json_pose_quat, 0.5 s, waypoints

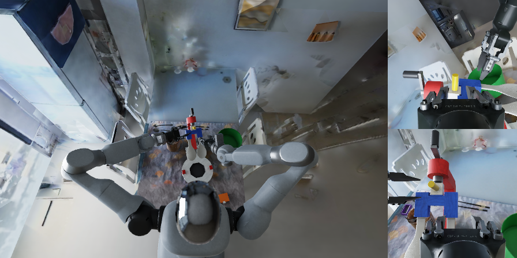R 513 -48 290, 68 34 -65, 33 -93 -15, 53. L 531 49 339, 51 -79 -34, -80 -29 -52, 38. Camera -87 26 1425, 50 -1 -87, 3 -100 2
{"right": {"position": [0.513, -0.048, 0.290], "rotation": [0.135, -0.901, -0.122, -0.394], "gripper": 0.053}, "left": {"position": [0.531, 0.049, 0.339], "rotation": [0.118, 0.574, -0.584, 0.561], "gripper": 0.038}}

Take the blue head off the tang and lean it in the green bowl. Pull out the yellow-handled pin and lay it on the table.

{"right": {"position": [0.507, -0.036, 0.288], "rotation": [0.146, -0.894, -0.111, -0.408], "gripper": 0.054}, "left": {"position": [0.537, 0.041, 0.343], "rotation": [0.116, 0.559, -0.595, 0.565]}}
